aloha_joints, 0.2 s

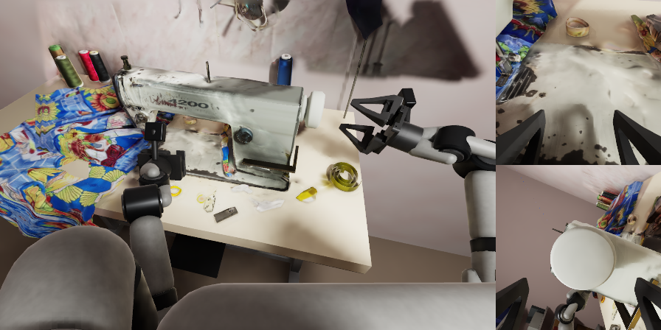R joints 4 27 24 -113 111 72 -7, 509 -168 183, 48 87 10, 36 -9 -93, 89. L joints 25 1 13 -140 -12 46 -27, 548 261 35, 92 -6 -39, -7 -100 -1, 58. Torso joints 526. Base. Camera 62 57 494, 70 0 -72, 0 -100 0
[0.430, 0.014, 0.225, -2.438, -0.205, 0.804, -0.470, 0.64, 0.072, 0.467, 0.414, -1.980, 1.944, 1.262, -0.126, 0.99, 0.526, 0.000, 0.000, 0.000]

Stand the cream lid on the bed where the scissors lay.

[0.430, 0.013, 0.225, -2.438, -0.205, 0.804, -0.470, 0.65, 0.072, 0.467, 0.414, -1.981, 1.944, 1.262, -0.126, 0.99, 0.526, 0.007, -0.002, 0.001]
